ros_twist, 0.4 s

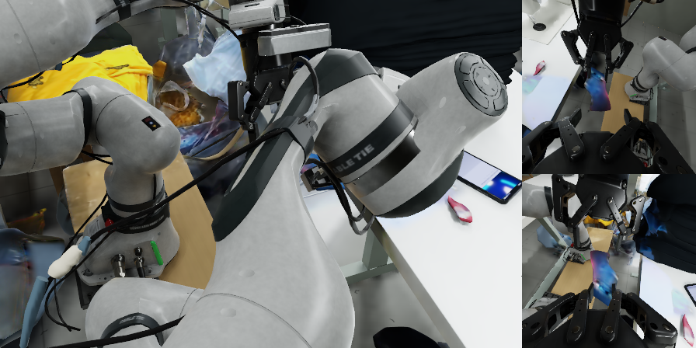R 256 -59 897, -15 59 -79, 97 25 1, 39. L 220 23 914, -2 -51 -86, -96 -24 17, 89. Camera -49 -618 1465, 26 70 -67, 94 -35 0

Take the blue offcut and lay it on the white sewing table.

right_twist: {linear: {x: 0.100, y: 0.002, z: -0.034}, angular: {x: 0.00, y: -0.01, z: -0.29}}
right_gripper: {position: 0.000}
left_twist: {linear: {x: -0.003, y: 0.028, z: 0.026}, angular: {x: 0.00, y: 0.00, z: 0.00}}
left_gripper: {position: 0.089}
